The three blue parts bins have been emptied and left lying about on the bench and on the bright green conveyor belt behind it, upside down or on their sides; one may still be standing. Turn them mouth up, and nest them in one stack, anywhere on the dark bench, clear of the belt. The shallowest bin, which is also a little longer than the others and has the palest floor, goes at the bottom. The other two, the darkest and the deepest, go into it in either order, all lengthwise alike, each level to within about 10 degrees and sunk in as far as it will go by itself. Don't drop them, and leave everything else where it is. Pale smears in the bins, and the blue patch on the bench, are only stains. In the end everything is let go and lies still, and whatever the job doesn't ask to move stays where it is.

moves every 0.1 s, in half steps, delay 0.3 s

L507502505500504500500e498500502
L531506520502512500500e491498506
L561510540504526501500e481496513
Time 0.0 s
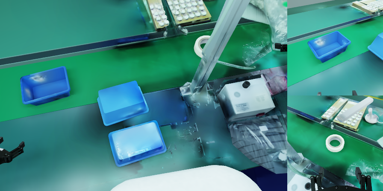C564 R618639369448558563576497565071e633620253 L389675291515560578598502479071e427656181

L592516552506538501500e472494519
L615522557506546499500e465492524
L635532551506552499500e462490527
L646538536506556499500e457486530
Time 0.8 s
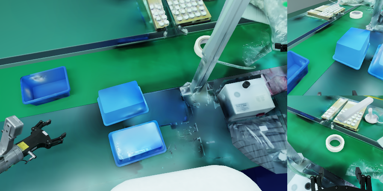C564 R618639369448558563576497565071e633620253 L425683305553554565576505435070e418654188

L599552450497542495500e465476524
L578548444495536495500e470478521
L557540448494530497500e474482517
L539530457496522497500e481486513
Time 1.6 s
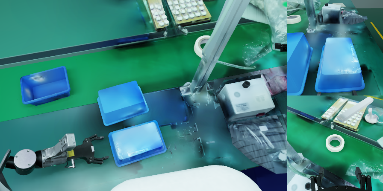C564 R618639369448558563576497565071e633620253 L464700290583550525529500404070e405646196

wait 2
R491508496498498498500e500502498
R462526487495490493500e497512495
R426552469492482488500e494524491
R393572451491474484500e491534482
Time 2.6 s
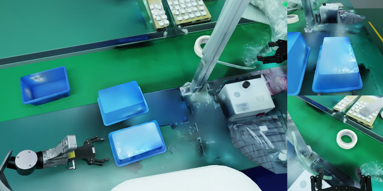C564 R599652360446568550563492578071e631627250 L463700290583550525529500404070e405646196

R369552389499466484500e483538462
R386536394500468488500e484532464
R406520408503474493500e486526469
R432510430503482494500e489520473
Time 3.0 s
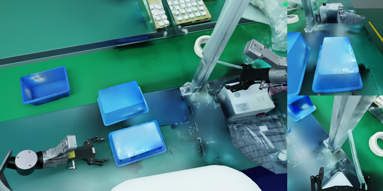C564 R572665340446577535540487591071e628634243 L463700290583550525529500404070e405646196

R458504455503488496500e493512484
R481502480e497506493
R495502495
hold
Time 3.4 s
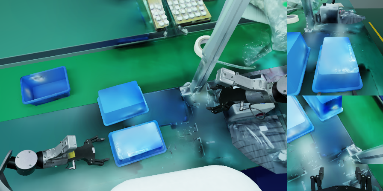C564 R557668326445579529526483595071e626638238 L463700290583550525529500404070e405646196

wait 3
R494504499e500500502
R480512496498494502500e498502510
R463522493495486505500e494506519
R445532489494480509500e493508527
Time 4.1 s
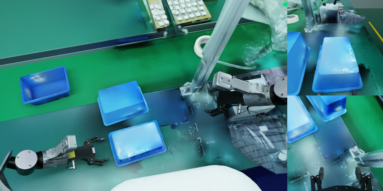C564 R556668325445579529525483595071e626639239 L463700290583550525529500404070e405646196

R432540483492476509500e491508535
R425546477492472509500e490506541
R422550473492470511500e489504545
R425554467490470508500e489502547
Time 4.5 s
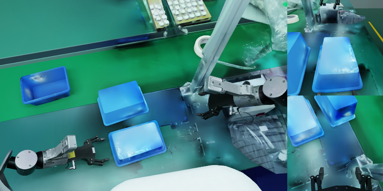C564 R546675322439577518513488598071e624640243 L463700290583550525529500404070e405646196

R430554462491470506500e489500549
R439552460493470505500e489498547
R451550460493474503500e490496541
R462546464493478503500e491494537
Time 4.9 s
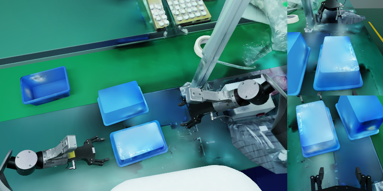C564 R532684316432574501494494600071e622641250 L463700290583550525529500404070e405646196

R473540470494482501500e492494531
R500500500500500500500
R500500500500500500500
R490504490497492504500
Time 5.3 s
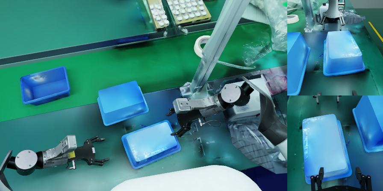C564 R523691310431571488479497598071e621641257 L463700290583550525529500404070e405646196

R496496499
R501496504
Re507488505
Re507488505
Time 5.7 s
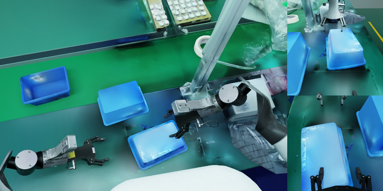C564 R522691309430570486477497597071e620641258 L463700290583550525529500404070e405646196

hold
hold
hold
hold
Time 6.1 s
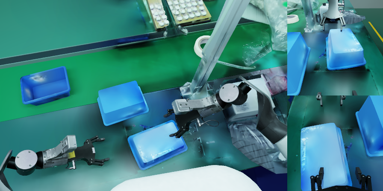C564 R522690309430570486477497597071e621640258 L463700290583550525529500404070e405646196

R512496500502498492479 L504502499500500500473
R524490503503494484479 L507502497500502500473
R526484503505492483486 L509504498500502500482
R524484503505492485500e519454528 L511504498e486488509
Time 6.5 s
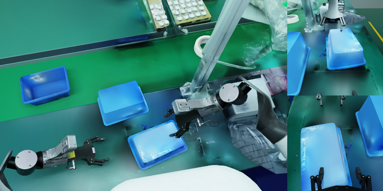C564 R523691309432572486477497597065e621639259 L464700290583550525529500404062e405646196

R527492499505492485500e521450527 L508504500500502500500e482484511
R533498500505494483500 L505504497
R529500496505494485500 L506504499500502500500
R529500496505492485500 L506504499
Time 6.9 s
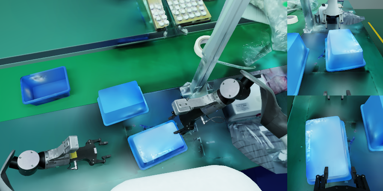C564 R529688309441580484471498596051e623633263 L465701289583550524528500404044e404645197

R525502497503494486500e511464514 L506502499500502500500
R519508496502496488500e511464514 L506502499e490490510
R523514498504496489500 L508504500500502500500e488490510
R521518496504494489500 L507506497500504502500
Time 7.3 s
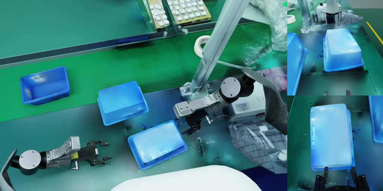C564 R534689308451585484466499594051e626628265 L466701289584550523526499404044e403644198

R519518496502494488500 L508504500
R507520493501498494500 L506504499
R498524498e500490508 L509504498500502500500
R497530495e498490510 L511504498
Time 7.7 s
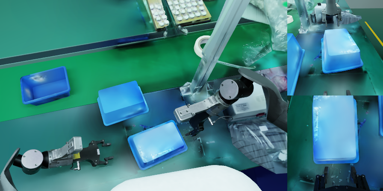C564 R539692307459590484463499593051e627624267 L468702288584550521525499403044e402643199

R500526500 L511504498500504500500e494494509
R489518496 L513504498e494494511
R479514492 L511506498502504502500
R474508485497502504500 L513506496
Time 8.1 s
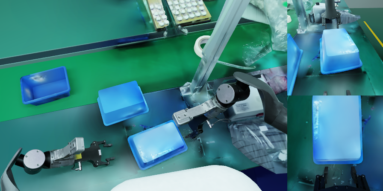C564 R539698307459590485463499593051e626624268 L470702287584550520523499403044e402643200

R473502481496506509500 L513504498500504500500
R475500481496508509500e507492497 L513504498
R488500488497504506500e504488501 L506502501
R491500492497504506500
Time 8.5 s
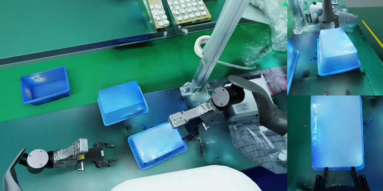C564 R534699305456588485465499594051e625625268 L472703287585550518521500402044e401643201

R485500491498506508500
R484500487498506508500 Le493492507
R486500487497506507500 Le492492509
R488500489497504506500
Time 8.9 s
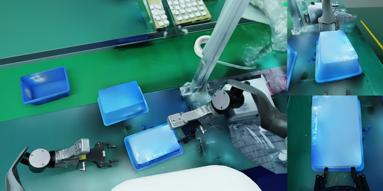C564 R531699303452586485469499595051e626625267 L473704286585550517520500402044e402644201

R488500489499504506500
R487498491499504506500
R490500490497504506500
R491500492499504506500
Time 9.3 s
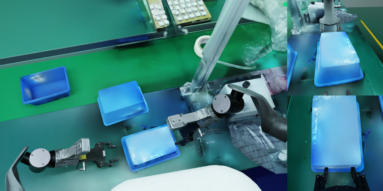C564 R528699301447584485472499596051e627625266 L473704287585551517520500402044e401643202

R491500492
R493500495500502502500
R493498497497504504500
R491498494497504506500
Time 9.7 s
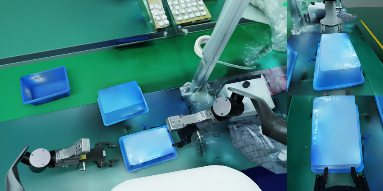C564 R526699300443581486475499597051e627625265 L473704287585550517520500402044e401643202

R491500494
R491500494499502504500
R489500494499504506500 Le493492507
R489500492499504506500 Le493492507
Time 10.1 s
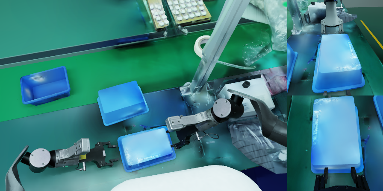C564 R525699299441580487477500597051e627626264 L473704287585550517520500402044e400642202

R491500492
R493498495499502504500
R494498497
hold
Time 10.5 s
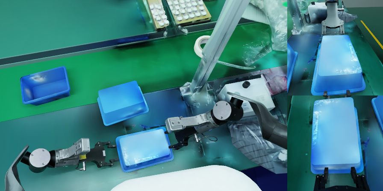C564 R523699298438578488479499598051e627626263 L473704287585551517520500402044e400642203

hold
hold
hold
hold
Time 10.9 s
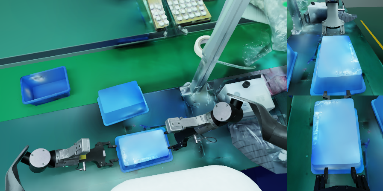C564 R522699297437577488480499598051e627626263 L473704287585550517520500402044e400642203

L504502499
L507502497
R500500498500498500500 L509502496500498500500
R502500498 L511504494
R502500500500496500500 L510506492
R502500500 L509504494500498500500
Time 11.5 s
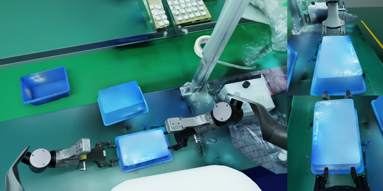C564 R522699297437577488480499598051e627626263 L474704287584550518521500402044e400642202

R498500500 L507502495
R493500497 L505502495
R491500496 L501502496
R491498496 L501502496
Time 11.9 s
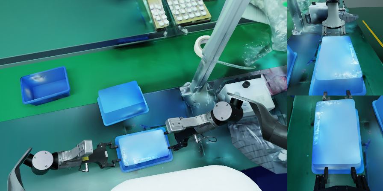C564 R522699297437577487479499598051e627626263 L475704286584550519522501402044e400642202

R500500500500500500500 L500500500
hold
hold
hold
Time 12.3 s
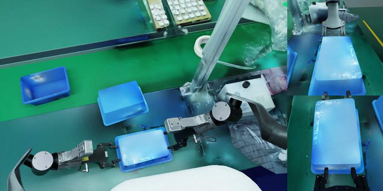C564 R522699297438577487479499598051e627627263 L475704286584550520522501403044e400642201

hold
R494496497
R491494496498496502500
R487484495 L498500500
R482474497
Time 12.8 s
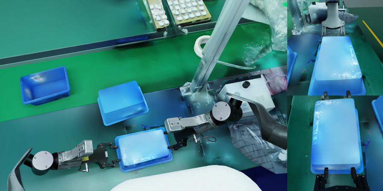C564 R522699297438577487479499598051e627627263 L475704286584550519522500402044e400642202

R481466494
R481468492
R479470492499498506500
R477468492499498506500 L504498499
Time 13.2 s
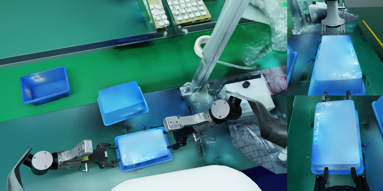C564 R521696298439578486479500598051e627627264 L474704286584551519522500403044e400642202

R476464489499496506500 L505498497
R474462489501496506500 L505498497
R480472490 L507498497
R478474488 L507496495
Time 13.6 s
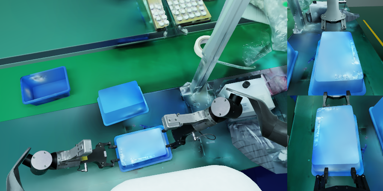C564 R519692298438577486479500598051e627626265 L473705287584551520523500403044e400641202

R476472487 L509496496
R472466486499498506500 L507496495
R472466486499496506500 L507494495
R478476488499496504500 L509494494
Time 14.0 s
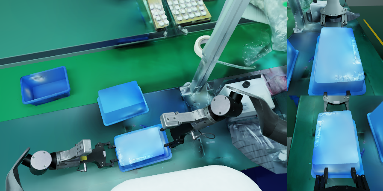C564 R517687297437577487479499598051e626626266 L473705287583552520523500403044e400641202

R476478487 L509494494
R474476485497498506500 L509494494
R470470484497498506500 L509494494
R472472484 L511494494
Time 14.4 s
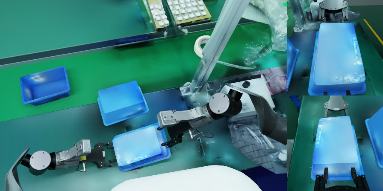C564 R514683297437577487479499598051e625627267 L472705287583552520523500403044e399641201

R478480486499496504500 L511492494
R480484486499496504500 L511492494
R478484486 L511492494
R476482485 L511492494
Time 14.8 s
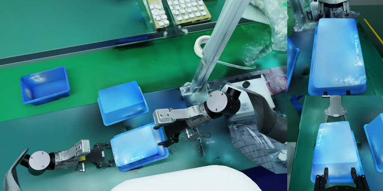C564 R510678296436575487479499598051e624628268 L471705287583552520523500403044e399641201

R478484486 L511490494
R482488486497498504500 L513490494
R484490487 L513490494
R488494488 L513490496
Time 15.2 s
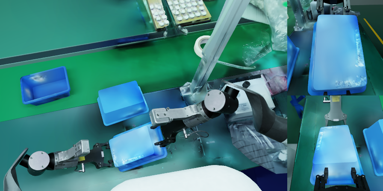C564 R507675295435575487479499598051e622629270 L471706286583552520523500403044e399641201

R486492487 L513490496
R486492487 L513490496
R486492487 L511490496
R486494487 L511488496
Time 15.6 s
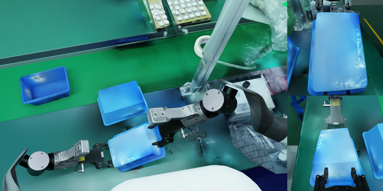C564 R506674295435575487479499598051e621630271 L471706286583552520523500403044e399640201

R488494488 L511488496
R488494488 L513488496
R488494488498496502500 L513488496
R488494488 L513488496
